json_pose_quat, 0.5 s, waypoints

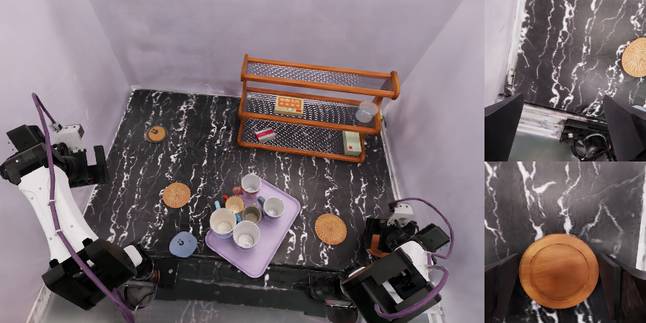R 170 -440 19, 64 -3 -77, -1 -100 2, 86. L 199 454 222, 49 13 -86, 27 -96 1, 89. Camera -93 7 893, 50 3 -86, 9 -100 1
{"right": {"position": [0.170, -0.440, 0.019], "rotation": [0.014, 0.940, -0.003, 0.342], "gripper": 0.086}, "left": {"position": [0.199, 0.454, 0.222], "rotation": [0.032, -0.955, -0.130, -0.263], "gripper": 0.089}}

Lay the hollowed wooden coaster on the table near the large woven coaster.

{"right": {"position": [0.169, -0.431, 0.043], "rotation": [-0.004, 0.939, -0.002, 0.343], "gripper": 0.090}, "left": {"gripper": 0.090}}
